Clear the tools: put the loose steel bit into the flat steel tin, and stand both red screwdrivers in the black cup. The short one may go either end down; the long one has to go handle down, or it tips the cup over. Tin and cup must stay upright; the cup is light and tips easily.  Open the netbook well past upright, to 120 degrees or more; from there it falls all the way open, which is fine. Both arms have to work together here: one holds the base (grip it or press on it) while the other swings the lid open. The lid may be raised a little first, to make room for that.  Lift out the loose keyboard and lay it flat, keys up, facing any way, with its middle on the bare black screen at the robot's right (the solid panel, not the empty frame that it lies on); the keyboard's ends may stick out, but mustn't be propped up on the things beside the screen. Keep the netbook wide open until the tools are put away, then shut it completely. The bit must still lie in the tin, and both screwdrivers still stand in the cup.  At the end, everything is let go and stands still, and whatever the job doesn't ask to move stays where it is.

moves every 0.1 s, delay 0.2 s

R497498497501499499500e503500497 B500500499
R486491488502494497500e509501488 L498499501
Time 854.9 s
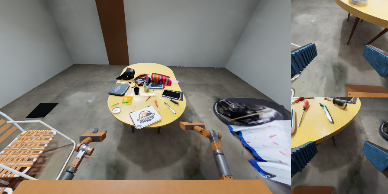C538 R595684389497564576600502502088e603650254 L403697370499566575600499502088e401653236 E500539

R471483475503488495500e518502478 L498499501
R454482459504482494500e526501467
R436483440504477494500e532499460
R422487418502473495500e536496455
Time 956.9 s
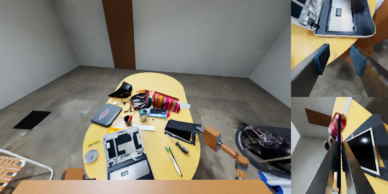C538 R608668367463529588531593482005e594650236 L430684283561577521533499406038e355621195 E500539

R499514503
R499511502
R500506501
R499505500
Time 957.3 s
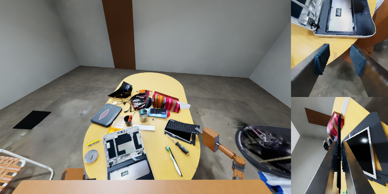C538 R608674368462530588530593481005e593650237 L430684283561577521533499406038e355621195 E500539

R500505500
R500505500
R501508502497499493521
R502512504494499487521
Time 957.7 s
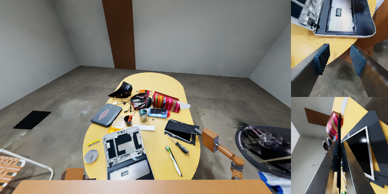C538 R608676368463530588530593482005e593650238 L430684283561577521533499406038e355621195 E500539

R502512502493500485525
R501511500492500485512
R500511500492500485512
R501512500492500485508
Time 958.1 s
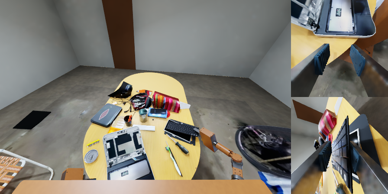C538 R609682369470546583548583471035e594650238 L430684283561577521533499406038e355621195 E500539

R499513500492499486511
R499512501492500486508
R499513501492500485511
R499513501492499485508
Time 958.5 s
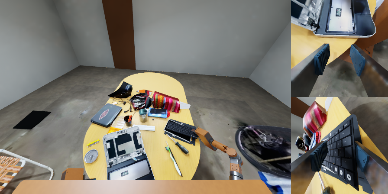C538 R610688369483562577565565461050e594650239 L430684283561577521533499406038e355621195 E500539

R504505498496500492500
R509497496
R511497494
R511498493
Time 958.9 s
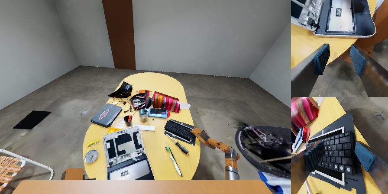C538 R611690369491568572573554458058e593650241 L430684283561577521533499406038e355621195 E500539

R510498494
R510498495
R507498497
R504494497
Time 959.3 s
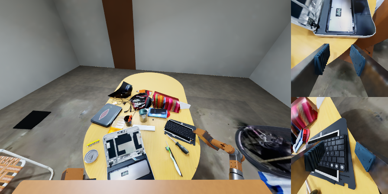C538 R615689366491568572573555458058e596650239 L430684283561577521533499406038e355621195 E500539

R503489498
R504486498
R504486498
R504487498
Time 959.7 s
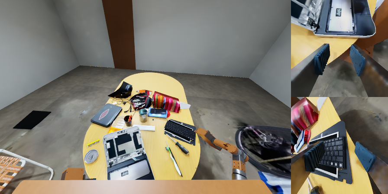C538 R617685365490568572573554458058e597650239 L430684283561577521533499406038e355621195 E500539

R503489499
R502494500
R501498500
hold
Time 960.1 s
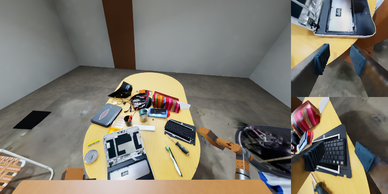C538 R618681364490569572573554458058e598650239 L430684283561577521533499406038e355621195 E500539

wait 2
L501500503500500499500e498501504
L505498509499501498500e496505513
L509496518498501497500e494510526
L512492527498501495500e493513537
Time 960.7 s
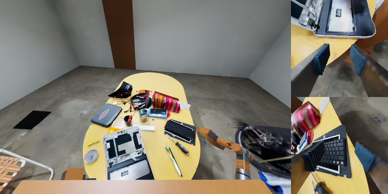C538 R618681364490569572573554458058e599650239 L431684284562576520533498406038e354622199 E500539

L514489534497501495500e491513547
L514485540496501495500e490512558
L513480544495502495500e488507565
L511476546495502496500e488501570
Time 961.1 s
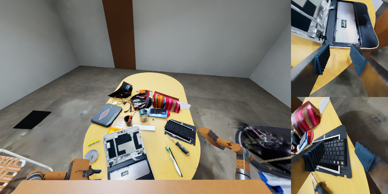C538 R618681364491569572573554458058e599650239 L438680297568572515531490406038e350626217 E500539

L508471548495502498500e488494572
L504468547494502499500e488487572
L500464546494501500500e488480568
L497462542495500501500e488474562
